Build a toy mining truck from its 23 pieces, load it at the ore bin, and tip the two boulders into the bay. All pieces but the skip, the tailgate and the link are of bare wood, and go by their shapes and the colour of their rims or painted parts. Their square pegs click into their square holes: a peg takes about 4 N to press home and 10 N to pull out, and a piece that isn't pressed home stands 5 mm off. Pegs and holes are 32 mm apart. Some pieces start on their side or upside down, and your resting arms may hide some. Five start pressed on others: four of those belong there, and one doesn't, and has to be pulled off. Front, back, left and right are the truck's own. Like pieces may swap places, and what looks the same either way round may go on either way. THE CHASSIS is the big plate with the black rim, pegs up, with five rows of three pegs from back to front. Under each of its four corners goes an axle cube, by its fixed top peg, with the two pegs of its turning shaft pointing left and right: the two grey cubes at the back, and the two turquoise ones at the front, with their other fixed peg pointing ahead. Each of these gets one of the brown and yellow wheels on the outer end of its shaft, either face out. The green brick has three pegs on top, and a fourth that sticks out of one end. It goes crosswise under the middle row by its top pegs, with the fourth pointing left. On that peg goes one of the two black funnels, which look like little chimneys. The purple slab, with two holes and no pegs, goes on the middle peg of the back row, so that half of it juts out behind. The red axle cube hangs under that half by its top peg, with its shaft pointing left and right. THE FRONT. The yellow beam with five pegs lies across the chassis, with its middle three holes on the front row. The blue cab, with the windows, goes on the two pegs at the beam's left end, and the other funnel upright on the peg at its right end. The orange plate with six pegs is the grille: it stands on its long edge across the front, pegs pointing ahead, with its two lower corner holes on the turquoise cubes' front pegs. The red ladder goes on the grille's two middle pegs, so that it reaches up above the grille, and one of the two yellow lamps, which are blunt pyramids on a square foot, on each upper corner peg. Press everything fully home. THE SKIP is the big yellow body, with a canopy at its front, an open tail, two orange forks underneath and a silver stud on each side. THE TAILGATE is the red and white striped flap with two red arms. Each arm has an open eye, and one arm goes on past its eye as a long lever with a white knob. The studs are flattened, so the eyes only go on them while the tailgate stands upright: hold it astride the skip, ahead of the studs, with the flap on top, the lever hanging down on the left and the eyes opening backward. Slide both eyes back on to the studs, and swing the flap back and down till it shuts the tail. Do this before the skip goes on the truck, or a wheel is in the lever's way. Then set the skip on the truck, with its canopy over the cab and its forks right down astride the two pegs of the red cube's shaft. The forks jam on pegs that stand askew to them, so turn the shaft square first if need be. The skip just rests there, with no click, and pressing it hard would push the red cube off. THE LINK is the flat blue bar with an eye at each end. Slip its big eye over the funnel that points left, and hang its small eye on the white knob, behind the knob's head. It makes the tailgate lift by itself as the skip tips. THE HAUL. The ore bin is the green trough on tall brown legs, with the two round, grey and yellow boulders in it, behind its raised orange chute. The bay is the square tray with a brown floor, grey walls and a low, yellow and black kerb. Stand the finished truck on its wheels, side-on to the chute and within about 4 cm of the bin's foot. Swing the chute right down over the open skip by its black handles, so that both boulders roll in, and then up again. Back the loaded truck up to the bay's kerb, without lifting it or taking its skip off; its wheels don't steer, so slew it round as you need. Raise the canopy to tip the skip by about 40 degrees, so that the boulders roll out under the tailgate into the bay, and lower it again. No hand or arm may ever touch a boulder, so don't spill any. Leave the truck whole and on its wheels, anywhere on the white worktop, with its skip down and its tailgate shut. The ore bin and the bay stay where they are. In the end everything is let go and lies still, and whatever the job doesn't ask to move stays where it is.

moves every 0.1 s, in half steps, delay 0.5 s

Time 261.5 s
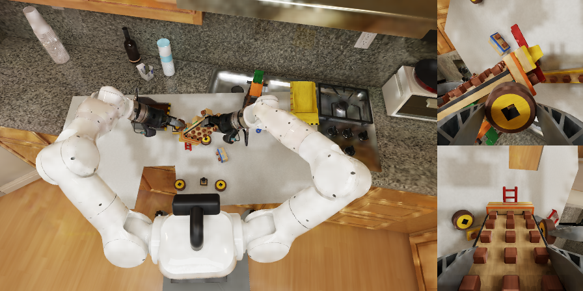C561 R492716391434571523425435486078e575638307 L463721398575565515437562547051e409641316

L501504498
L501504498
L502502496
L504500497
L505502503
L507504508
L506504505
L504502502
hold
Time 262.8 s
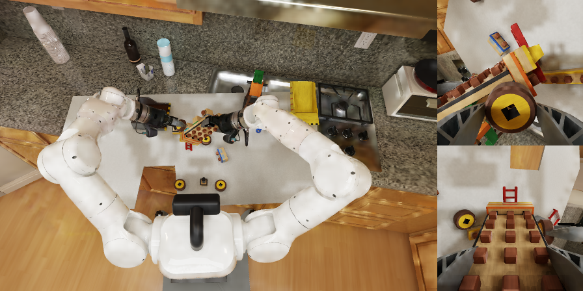C561 R492716392434571523425435486078e575638307 L464722398575565515437562547051e409641317

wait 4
L495496497
L487488496498500499490
L490492497
L496498500
R504504502 L498500499
R504504502 L500500500
R502504501
L499500497
L501500498
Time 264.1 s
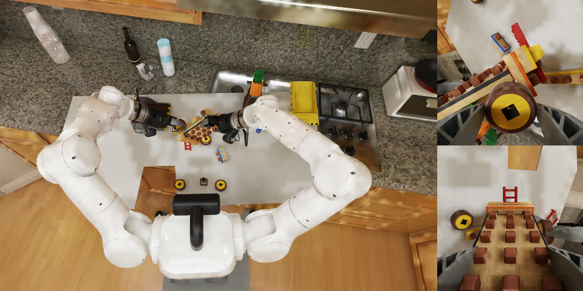C561 R491715391433571523426435485078e575638307 L463721398575565514437562547051e409641316

hold
hold
L499500502
L500502500
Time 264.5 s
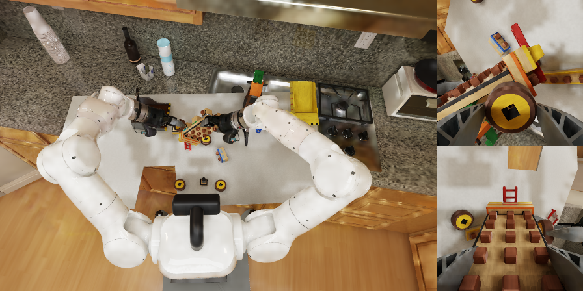C561 R491715391433571523426435486078e575638307 L463721398575565514437562547051e409641316

L501502498
hold
L502500496
L506502501
L509506504
L507504504
L504504502
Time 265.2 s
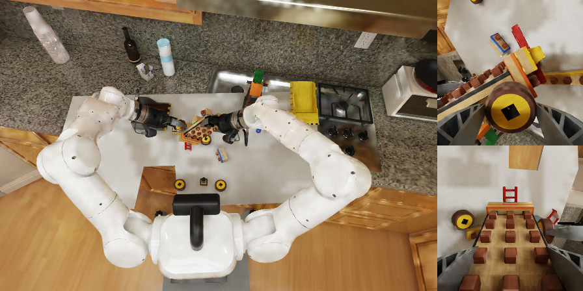C561 R491716391434571523425435486078e575638307 L463721398575565514437562547051e409641316

hold
hold
hold
hold
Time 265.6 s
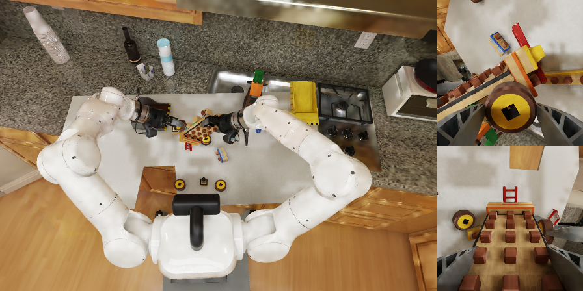C561 R492716392434571523425435486078e575638307 L464722398575565515437562547051e409641316

L495494497
L488488496
L481484497
L479482498
R506504501 L486488502
R506504501 L495494502
R505504503
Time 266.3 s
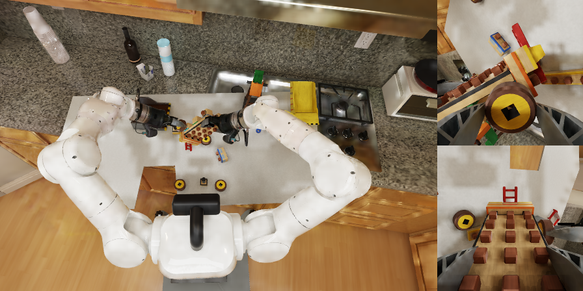C561 R491716391434571523425435486078e575638307 L463721398575565514437562547051e409641316

R504502502
hold
hold
hold
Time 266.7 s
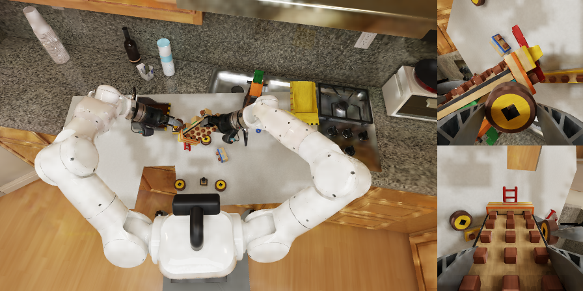C561 R491715391433571523426434485078e575638307 L461719397575565514437562547051e408641315

hold
hold
L503490517
L506480534
L505486527
L502496510
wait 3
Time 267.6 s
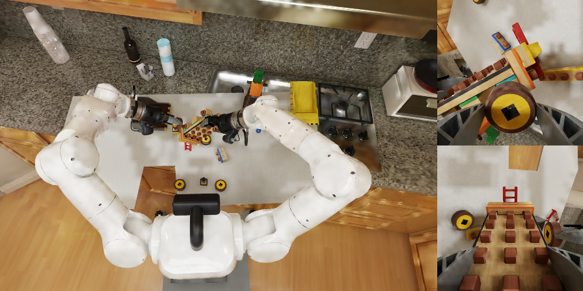C561 R491716391433571523426435486078e575638307 L461717399575565514437562546051e408641316

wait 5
L496500471496496498490
L491500442494494499490
L488500425494494499490
L494498453
L493500452487488496490
L489502441476478495490
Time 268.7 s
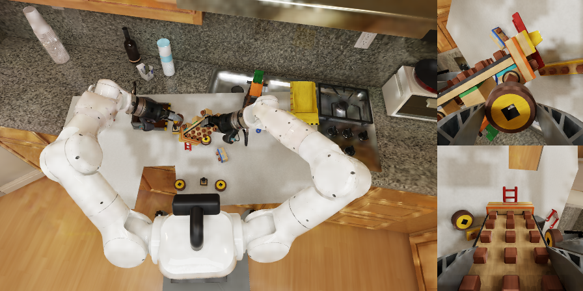C561 R491716391433571523426435486078e575638307 L461716401575565514437562546051e409641317

L488506452471476495490
L493506474471476495490
L497506505471474495490
L502506528473474496490
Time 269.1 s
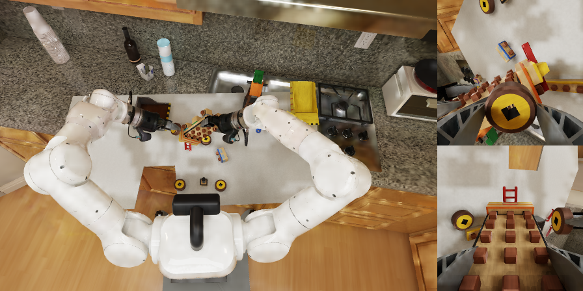C561 R491716391433571523426435486078e575638307 L459717389575565514436565540051e407637308

L502508541483484498490e546502547
L500506540493494501490e536508545
L499502538496496500490
L500500531
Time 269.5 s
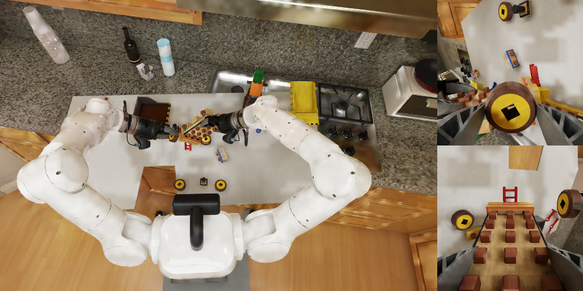C561 R491716391433571523426435486078e575638307 L458717382575565514434574514051e409634303

L504500524
L504498520500498500490e523504520
L503498517e528502520
L498502517498498499490
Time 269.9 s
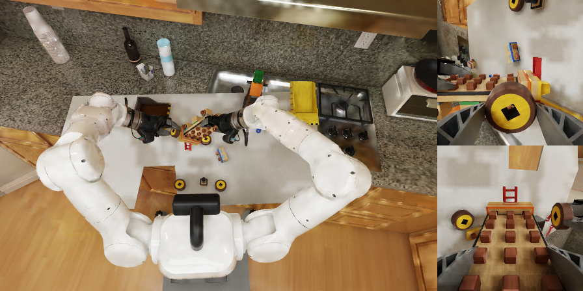C561 R491716391433571523426435486078e575638307 L459718389575565515434575499051e416634310

L498502517
L501500516
L504498511e522502511
L503498504e521498508
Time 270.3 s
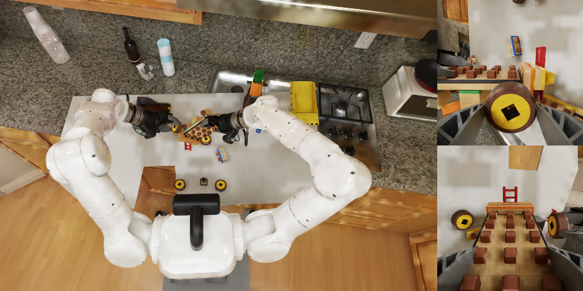C561 R491716391433571523426435486078e575638307 L460718394575565515435576498051e419635315

L496502503
L495502502
hold
hold
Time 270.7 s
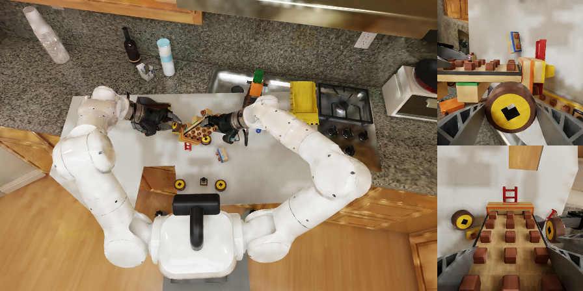C561 R491716391433571523426435486078e575638307 L460718396575564515435576497051e421637317

hold
L504504502
L507508504
L510512503497500501490
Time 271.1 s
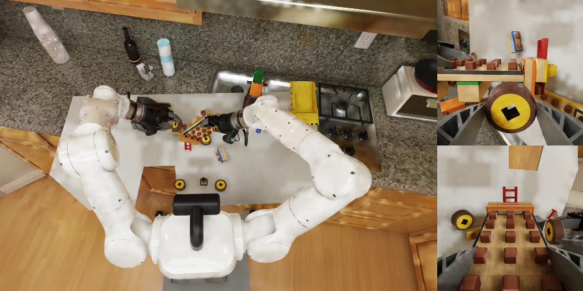C561 R491716391433571523426435486078e575638307 L460718397575565515435576497051e423637319

L511512501e527502513
L508508502e528502511
L502506501
hold
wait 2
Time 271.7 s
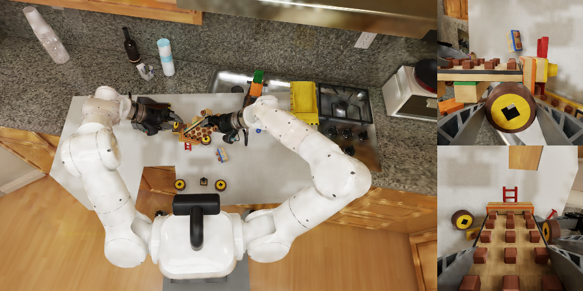C561 R491716391433571523426435486078e575638307 L461720397575565514435576497051e424637319

L504500500
L505500498
L504502497
L503502499
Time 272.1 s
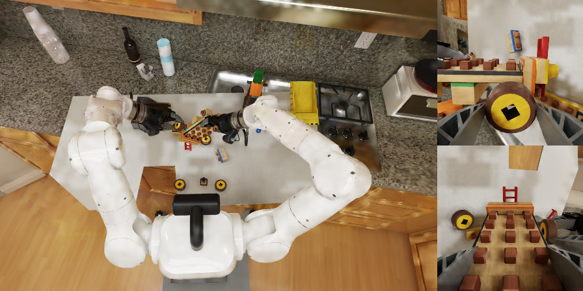C561 R491716391433571523426435486078e575638307 L462721398575565514435576496051e427637321

hold
L503500499
L503502499e513500502
Le514500503
hold
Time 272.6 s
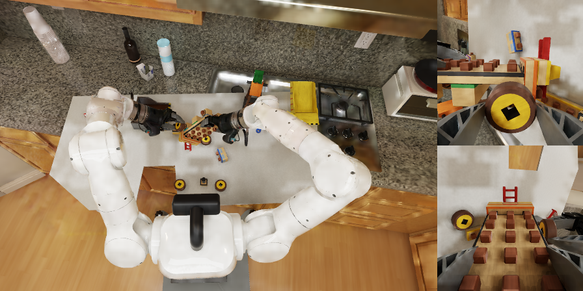C561 R491716391433571523426435486078e575638307 L462721397575565514435576496051e428637321

L503500499
L503502499
hold
hold
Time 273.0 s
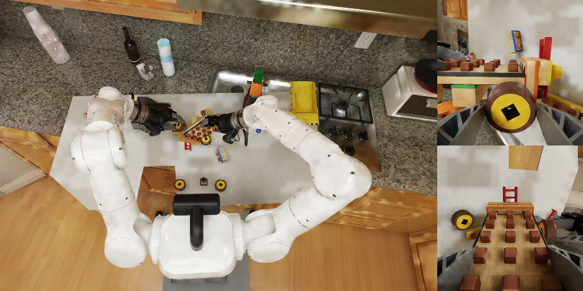C561 R491716391433571523426435486078e575638307 L463721397575565514435576496051e429637321

L501502498
L503502499
L503502499
L505504503
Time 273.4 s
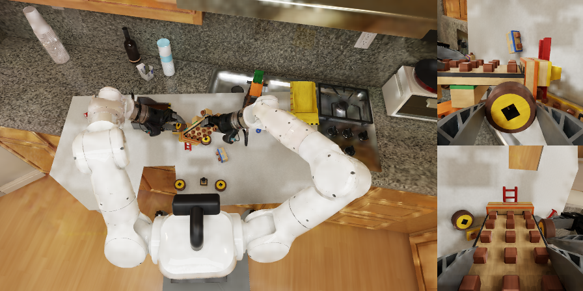C561 R491716391433571523426435486078e575638307 L463721397575565514435576496051e429637321

L506506505
L504504504
hold
hold
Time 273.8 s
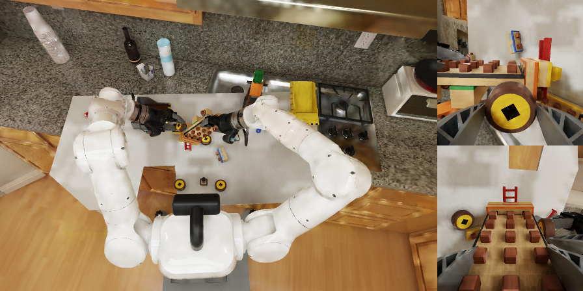C561 R491716391433571523426435486078e575638307 L463721397575565514435576496051e430637321

hold
hold
hold
hold
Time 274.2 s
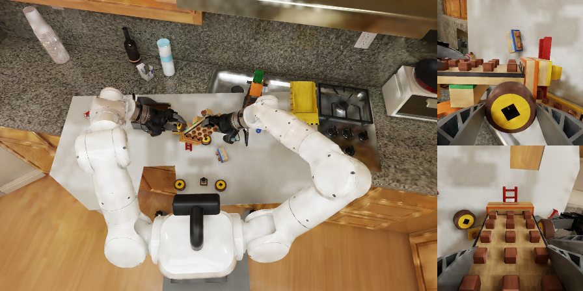C561 R492716392434571523425435486078e575638307 L464722398575565514435576496051e430638322

hold
L494494499
L486488497
L479482497
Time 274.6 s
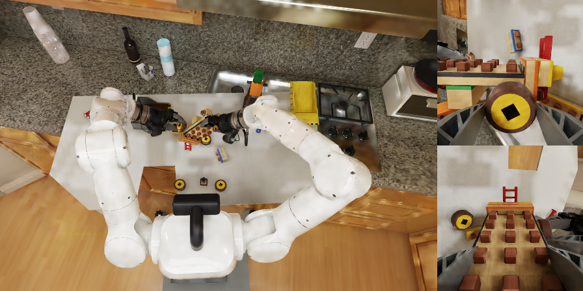C561 R491716391433571523426435486078e575638307 L464722398575565514435576496051e430638322

L479480497
L487486500
L493494501
L496498500
L496498500
L496498500
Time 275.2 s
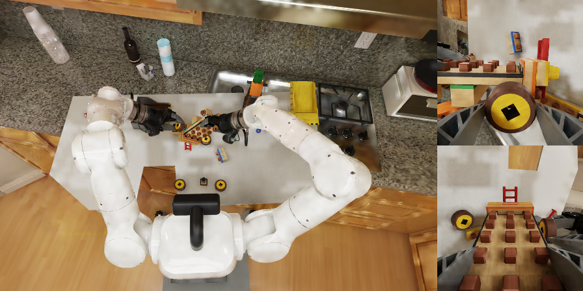C561 R491716391433571523426435486078e575638307 L462720397575565513435576496051e429637321

L496496500
L496498500
hold
hold
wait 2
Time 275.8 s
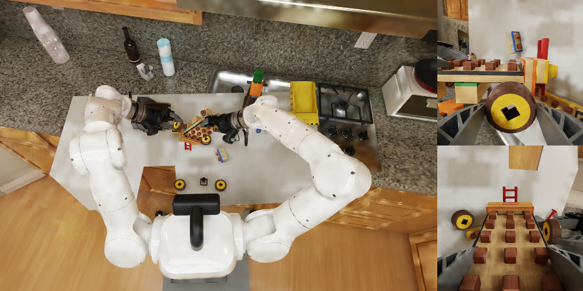C561 R491716391433571523426435486078e575638307 L461719397575565514435576496051e428637321

L478504482501498498490
L453510464
L442514456
L467506472
L469502467504498496490
L463500453507496490490
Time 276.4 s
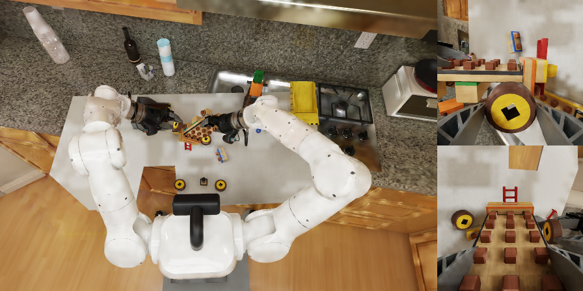C561 R491716391433571523426435486078e575638307 L460719397575565514435576496051e427637320

L453502441505494489490
L476500463504496493490e459496462
L508486470510492485490e463492453
L529470463515488474490
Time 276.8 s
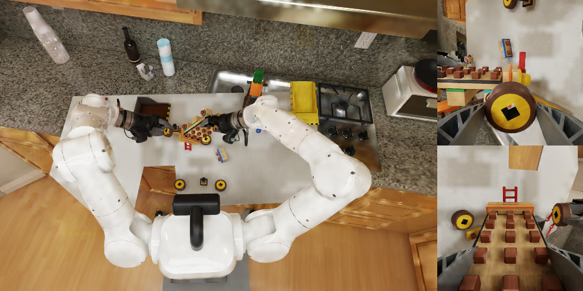C561 R491716391433571523426435486078e575638307 L450721390575564516436576496051e420635315

L546466465514486471490
L560466478515486474490
L556472485512490479490
L555476487508492484490
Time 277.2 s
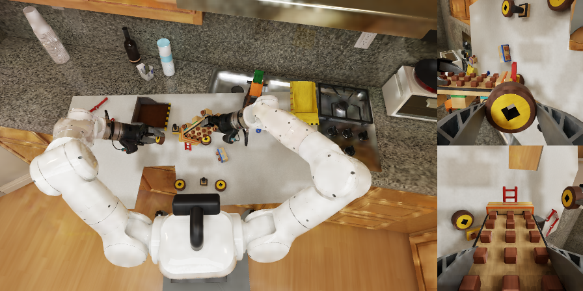C561 R491716391433571523426435486078e575638307 L444721381579558521441581498051e412634307

L562470492508492484490
L570468490510494485490e503492477
L546482492506496492490e499496484
L546478492503498495490
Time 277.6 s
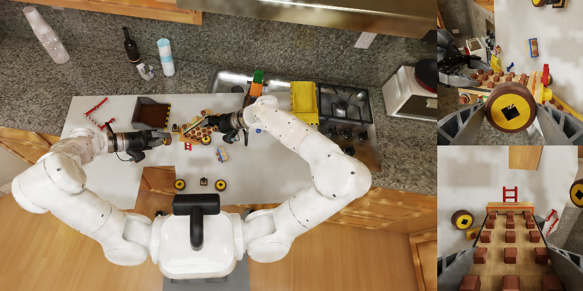C561 R491716391433571523426435486078e575638307 L453714376585539535457590503051e409631297

L557470497503498495490
L571466492503500495490
L546482493
L537484487495506511490
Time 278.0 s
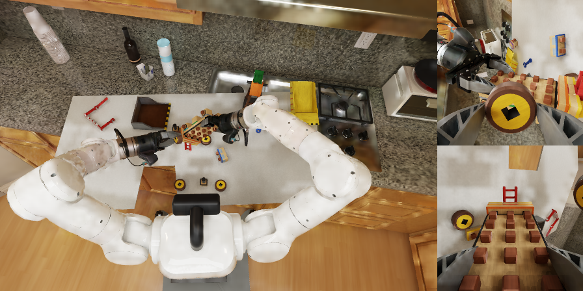C561 R491716391433571523426435486078e575638307 L464708375586528542466594507051e410630293

L540478486487512522490
L521480488484516528490
L489494495483516530490
L463508506484516532490
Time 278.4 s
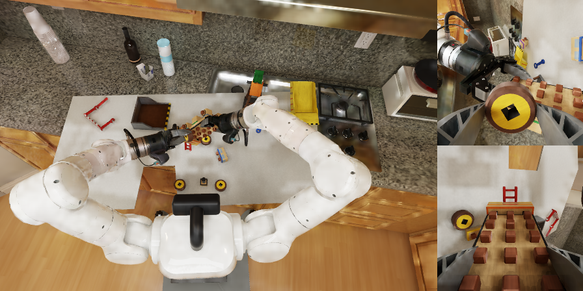C561 R491716391433571523426435486078e575638307 L475702375587524544470595508051e415627290

L453514515484516532490
L447524532486512524490
L449528544491508518490
L450530547491506513490
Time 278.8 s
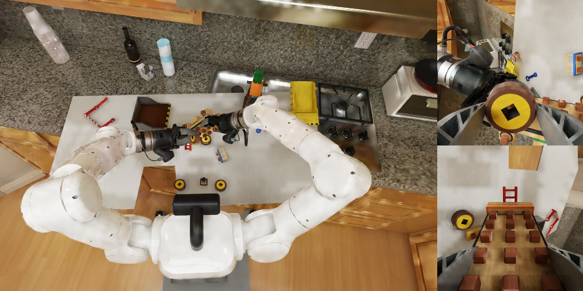C561 R491716391433571523426435486078e575638307 L481700372586538535459591501051e424624285

L465526557496504509490
L477524569
L485522566
L490516544
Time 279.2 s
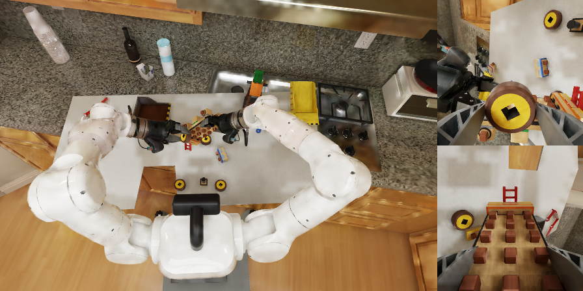C561 R491716391433571523426435486078e575638307 L470704375578560519440580496051e424625292

L499510538e517516542
L504508538e535514546
L502514537
L498512530
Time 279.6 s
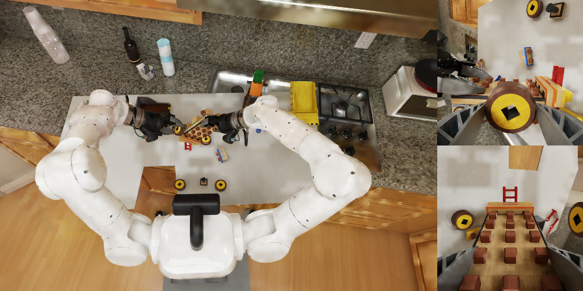C561 R491716391433571523426435486078e575638307 L464709386575564515436576495051e421629304

L502506523e531514531
L504504520e535512528
L498510517
L497508514
